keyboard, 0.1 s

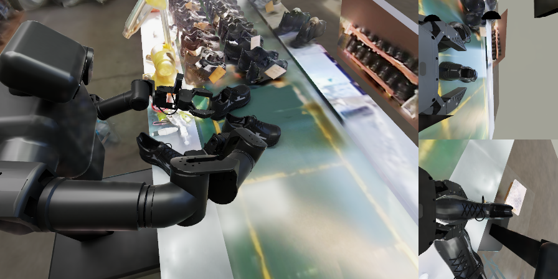R -75 770 315, -44 85 -30, -57 0 82, 66. L 34 690 674, 97 25 5, 5 -2 -100, 108. Camera 864, 0 82 57, 100 0 0

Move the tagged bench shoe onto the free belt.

R> r14 x41
